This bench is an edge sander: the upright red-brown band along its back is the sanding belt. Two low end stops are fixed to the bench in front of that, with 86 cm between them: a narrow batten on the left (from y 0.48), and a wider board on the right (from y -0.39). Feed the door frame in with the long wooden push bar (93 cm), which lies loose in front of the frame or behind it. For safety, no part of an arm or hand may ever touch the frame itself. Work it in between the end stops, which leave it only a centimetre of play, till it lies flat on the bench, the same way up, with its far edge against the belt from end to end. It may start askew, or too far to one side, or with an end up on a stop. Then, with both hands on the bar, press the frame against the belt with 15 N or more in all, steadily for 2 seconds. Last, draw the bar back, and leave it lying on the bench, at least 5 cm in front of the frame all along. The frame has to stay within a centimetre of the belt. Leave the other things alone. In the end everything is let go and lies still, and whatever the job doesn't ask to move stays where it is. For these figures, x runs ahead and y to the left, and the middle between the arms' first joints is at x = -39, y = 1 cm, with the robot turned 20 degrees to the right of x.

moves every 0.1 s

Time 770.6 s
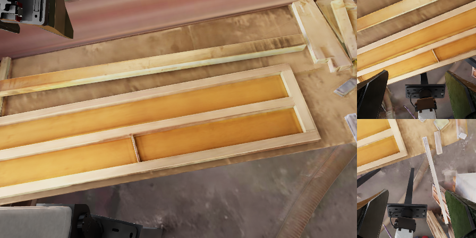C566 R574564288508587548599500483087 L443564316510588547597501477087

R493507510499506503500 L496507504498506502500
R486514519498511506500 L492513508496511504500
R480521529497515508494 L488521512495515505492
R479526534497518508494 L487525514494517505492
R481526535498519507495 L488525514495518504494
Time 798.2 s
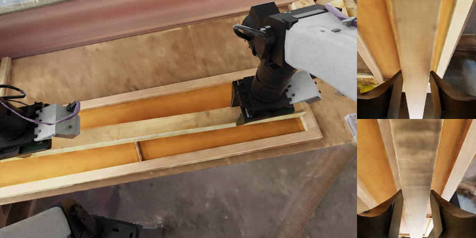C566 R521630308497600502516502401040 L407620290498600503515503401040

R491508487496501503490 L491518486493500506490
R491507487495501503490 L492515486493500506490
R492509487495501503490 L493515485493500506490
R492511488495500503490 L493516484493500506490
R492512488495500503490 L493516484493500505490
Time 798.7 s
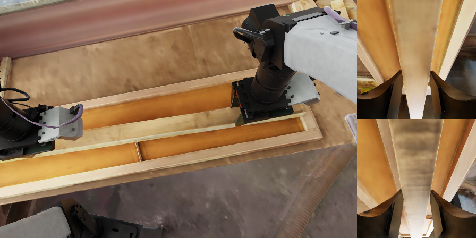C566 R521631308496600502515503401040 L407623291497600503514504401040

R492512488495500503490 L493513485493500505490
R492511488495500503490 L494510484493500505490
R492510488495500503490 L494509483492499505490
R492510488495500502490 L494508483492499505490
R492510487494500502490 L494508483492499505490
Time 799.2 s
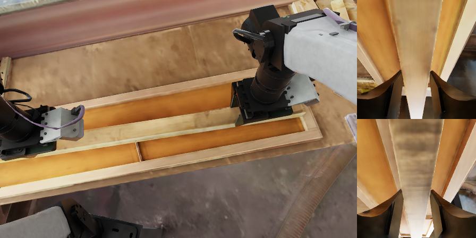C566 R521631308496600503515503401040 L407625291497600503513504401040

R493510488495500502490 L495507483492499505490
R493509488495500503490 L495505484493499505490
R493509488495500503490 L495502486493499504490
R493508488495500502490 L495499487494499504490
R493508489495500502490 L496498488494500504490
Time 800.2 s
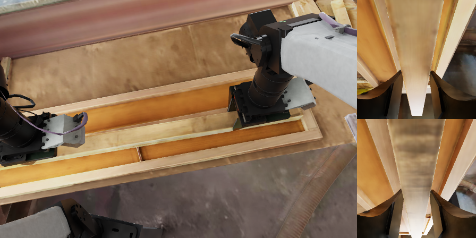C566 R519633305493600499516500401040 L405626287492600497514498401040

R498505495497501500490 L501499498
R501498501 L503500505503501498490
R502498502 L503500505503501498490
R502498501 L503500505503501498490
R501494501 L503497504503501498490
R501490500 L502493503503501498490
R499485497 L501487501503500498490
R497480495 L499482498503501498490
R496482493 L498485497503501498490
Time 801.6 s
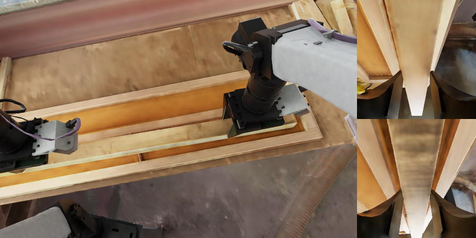C566 R516634302493600496517497402040 L403623283490599494516495401040

R504498501502503499490 L504508508504502497490
R504500501502502499490 L504510508504502497490
R504500501502502499490 L505509508504502497490
R504500501502502499490 L505508508504501497490
R504499501502502499490 L505506507504501496490
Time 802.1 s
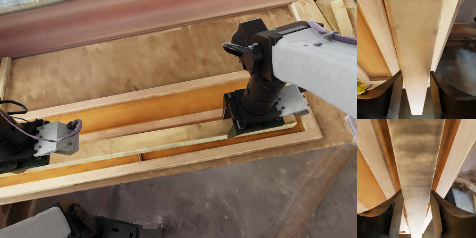C566 R516634302493600496517498402040 L402625283490599494516496401040

R504499501502502499490 L504506507504501496490
R504499501501502499490 L505505507504501496490
R504499501501502499490 L505505507504501496490
R504499501501502499490 L504505507503501497490
R504499501501502499490 L504504507503501497490
R504498501 L504503507503501497490
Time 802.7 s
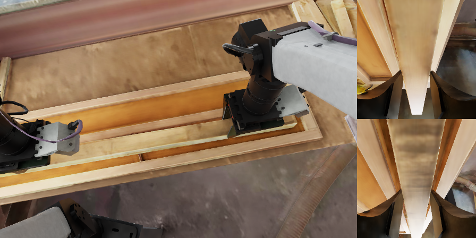C566 R516634302493600497517498401040 L402625283490599495515496401040

R504498501 L504503506503501497490
R504498501 L504502506503501497490
R504498501 L504502505503501497490
R503498500 L504501505502501497490
R503498500 L504501504502501498490
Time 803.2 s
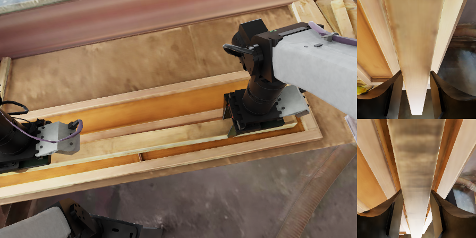C566 R516634303493600497516499401040 L403626284490599496515497401040

R502498500 L503500503
R502498499 L503500501
R502498499
R501497499
R500497499
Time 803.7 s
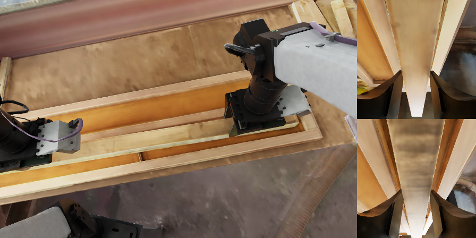C566 R517634303494600498516499401040 L403626285492600497514499401040

R500497498 L500499498
R500498498 L500499498
R503498499 L503499499
R505498500 L505499500
R512498503 L512499502
R517498505 L518499505
R521498507 L523499505
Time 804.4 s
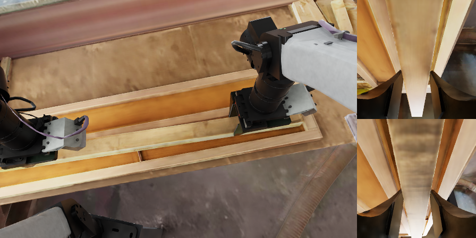C566 R521634304494600498515499401040 L407626287492600498513499401040

R522498508 L524499504
R522498509 L524499503498497500490
R523498510 L525499503498497500490
R523498511 L525499503498497500490
R523498513 L526499503498496500490
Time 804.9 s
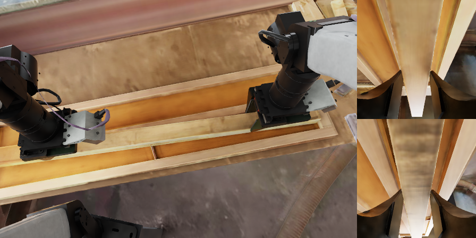C566 R530634306494600498513499401040 L416626291492600499512500401040

R522498515 L525499505498496501490
R522499516 L524499506498496501490
R517499519500497501490 L520499508499496501490
R512499522501497502490 L515497510499496501490
R505499528501496502490 L509495513500495502490
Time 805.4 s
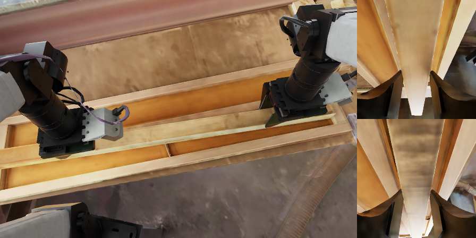C566 R538634308495600494515495401040 L424627291492600495514496401040

R503499535503495502490 L508495517502495501490
R503500541505495502490 L508496521503494500490
R502499542506495502490 L507496523505495499490
R502499538507496501490 L507496522505496499490
R503499537508496501490 L507496522506495499490
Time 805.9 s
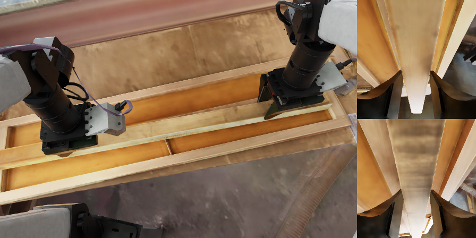C566 R538634313494599489519490402040 L424627292490599491517493402040

R503499536509497501490 L507496523506496499490
R503499537509497501490 L507496523506496499490
R503499537509497501490 L507496523507496499490
R503499535510497501490 L507496523507496499490
R503499537510497501490 L507496524508496499490
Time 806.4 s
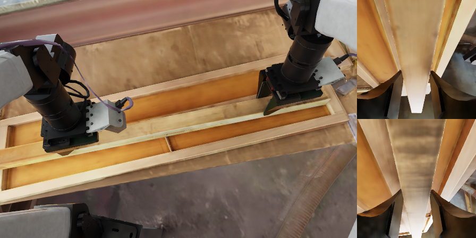C566 R537634315494599487520488403040 L425627293490599489519491402040

R503499538511497501490 L507497525508496499490
R503499538511497501490 L507497525508496499490
R503499536512497501490 L507497524509496499490
R503500534512497500490 L507497523509497498490
R503500534512497500490 L507497523509497498490
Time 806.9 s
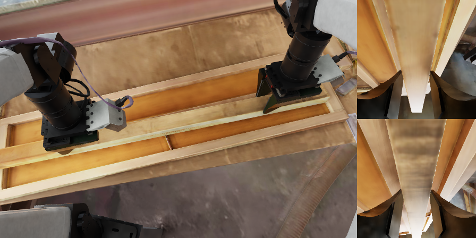C566 R537634316494599486521487403040 L425627293490599489519491402040

R503499534512497500490 L508497523509497498490
R503499534512497500490 L507497523509497498490
R503499534512497500490 L507497523509497498490
R503499534512497501490 L507497523509497498490
R503499533512497501490 L507497523509497498490
R503500532512498500490 L507497523509497498490
R504500531512498500490 L507497522508497498490
R504500531512498500490 L507497522508497498490
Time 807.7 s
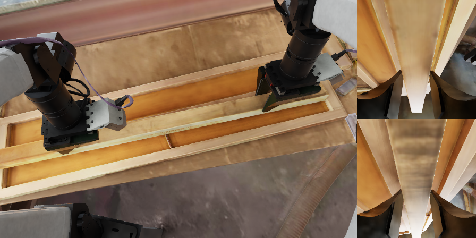C566 R537634317493599486521488403040 L424627294490599490520492402040

R503499529512498500490 L508497522508497498490
R503500527511499500490 L508497521508497498490
R503500527511499500490 L508497521508497498490
R503499523511499500490 L507497518508498498490
R502499518511499500490 L506497515508498498490
R501498506510500500490 L503496505506499498490
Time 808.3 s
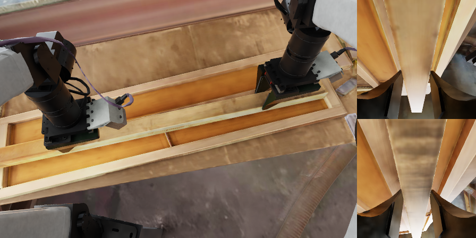C566 R537634319493599488522489403040 L425627294490599491520493402040

R499497496510501500490 L501495498506500498490
R497493488509501500490 L499490492506500498490
R495488481506501499490 L497487487504500498490
R497479482503501499490 L499482487
R500472482 L500478487
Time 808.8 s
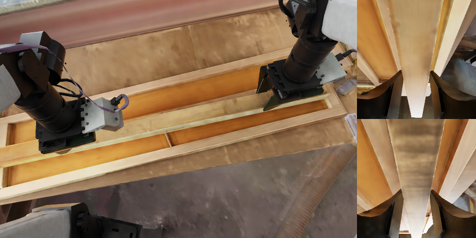C566 R537631317493600498521500402040 L425623293493600499520500402040

R514473487500502498490 L513484492499501499490
R527474490500502497490 L526488495499501499490
R525479492500501497490 L524491498
R530478496501501497490 L529494502500500498490
R531478499502501496490 L531496504501500499490
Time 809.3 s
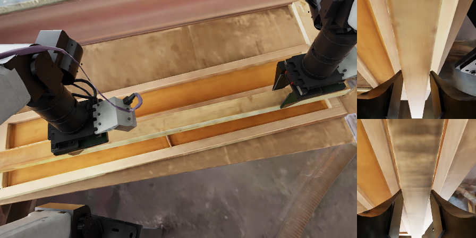C566 R547627316496600498522499402040 L434622291497600499520500402040

R530479500502501497490 L529496506
R533479502502501496490 L533499509501500499490
R534480503502502496490 L534501511501500499490
R530483503502501496490 L530501511
R526487503502501497490 L527501510502499501490
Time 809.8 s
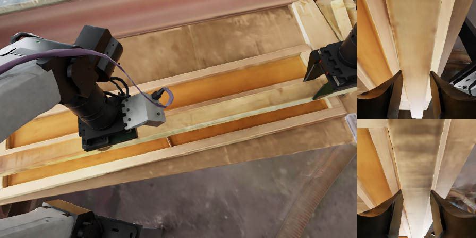C566 R562621317503600500520500402040 L449623294503600501519500402040

R520491503 L521501507
R517493504 L518501507501498502490
R514495504500500500490 L515501507501498502490
R510497503 L511500506501498503490
R506498501500500501490 L507499505500498503490
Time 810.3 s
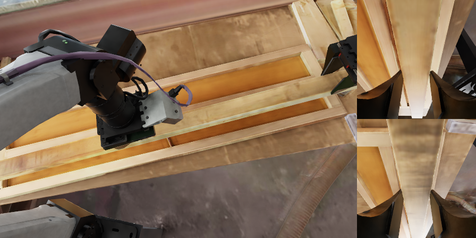C566 R569618319506600502521501402040 L457625295506600502519501402040

R505498500 L505499505500499504490
R504498500 L505499506501499504490
R505497501500500501490 L506499506501499503490
R505497502 L506499506501498503490
R505498502500500501490 L505499506501498503490
